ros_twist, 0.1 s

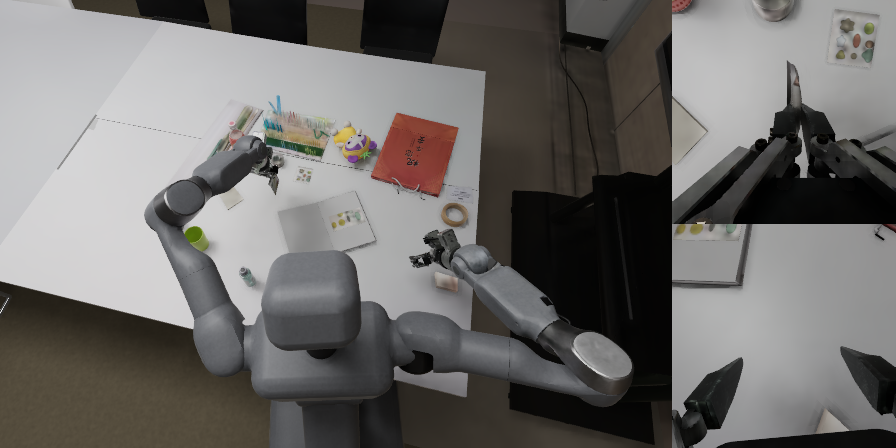R 352 -329 115, 47 24 -85, 46 -89 0, 87. L 689 207 119, 33 -4 -94, -13 -99 0, 8. Camera -139 -43 1278, 47 0 -88, -3 -100 -2

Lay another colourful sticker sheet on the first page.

right_twist: {linear: {x: 0.000, y: 0.000, z: 0.000}, angular: {x: 0.00, y: 0.00, z: 0.00}}
right_gripper: {position: 0.088}
left_twist: {linear: {x: -0.189, y: -0.226, z: -0.033}, angular: {x: 0.01, y: 0.05, z: -0.77}}
left_gripper: {position: 0.000}
